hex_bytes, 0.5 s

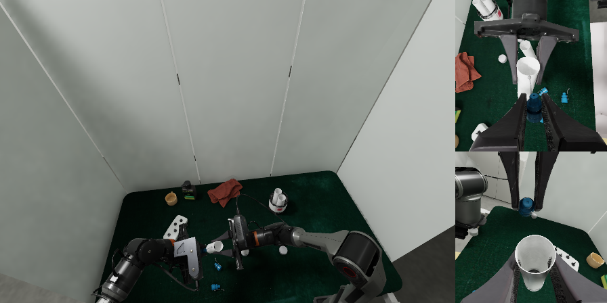R -63 749 271, -97 24 -9, -17 -32 93, 31. L -104 701 241, 56 77 30, 20 23 -95, 17. Camera 975, -2 71 70, 100 3 0

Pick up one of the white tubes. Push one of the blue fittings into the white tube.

7F47FB7FD800800800FFF87D80D77B85089E8D2FFF
